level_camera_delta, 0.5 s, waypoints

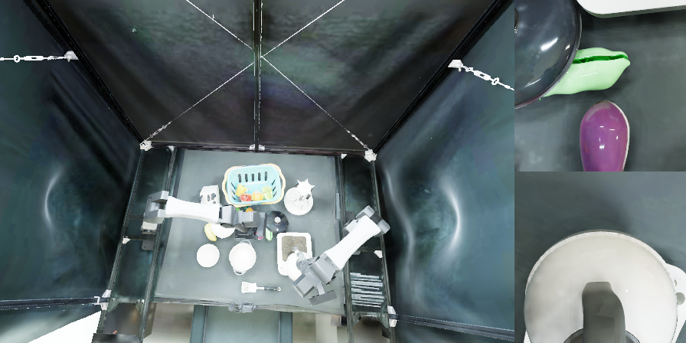R 188 1158 108, -2 100 1, -96 -2 -27, 18. L -49 1251 252, 41 91 -6, -12 -1 -99, 47. Camera 1331, 0 92 39, 100 0 0

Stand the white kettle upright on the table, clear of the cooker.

R567494445503507498482 L501506499500500508501
